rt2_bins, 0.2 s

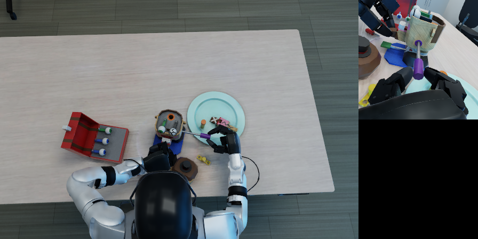R 310 -155 88, 30 90 -31, 93 -21 30, 16, tips -8 71 128, -9 94 128, -47 40 57. L 267 14 78, 77 -18 -61, -23 -97 0, 23, tips 3 69 122, 2 99 128, 45 46 56. Camera 28 -32 1064, 34 -1 -94, -1 -100 1

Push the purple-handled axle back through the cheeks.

0 128 128 128 128 128 128 255 128 128 128 128 128 128 128 128 128 133 127 128 128 128 128 255 128 128 128 128 128 128 128 128 128
